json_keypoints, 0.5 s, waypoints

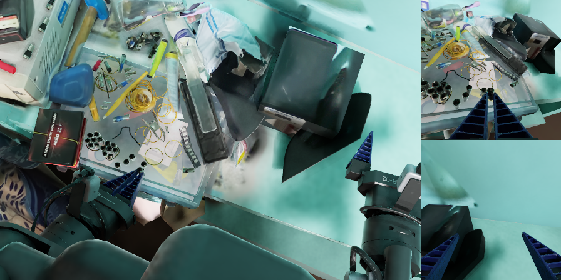R 436 -218 193, 95 15 -26, 15 -99 -1, 103. L 207 192 107, 89 -21 -40, -9 -95 29, 10. Camera 129 7 1084, 19 9 -98, 41 -91 0
{"right": {"points": [321.3, -236.2, 224.9, 426.5, -157.3, 194.2, 445.0, -279.3, 192.4]}, "left": {"points": [100.2, 216.9, 155.6, 205.8, 177.7, 111.6, 208.6, 206.3, 103.0]}}

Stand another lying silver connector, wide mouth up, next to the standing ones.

{"left": {"points": [87.2, 222.3, 141.9, 197.7, 193.9, 103.6, 200.5, 213.7, 102.0]}}
